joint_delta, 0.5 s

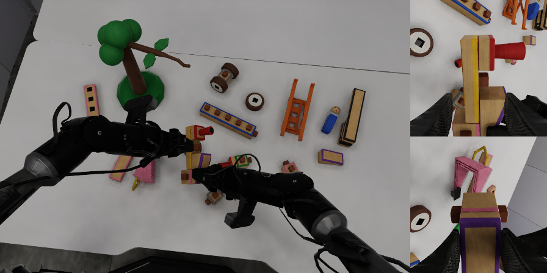R joints 30 98 -50 -92 -36 -51, 278 6 166, 19 79 -58, -25 61 75, 31. L joints -26 91 -63 -40 41 -5, 321 64 201, 25 -60 -76, 2 -79 62, 43. Camera 108 -23 870, 34 5 -94, 15 -99 0

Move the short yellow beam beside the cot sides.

R500500500500500500488 L501547504421475578499
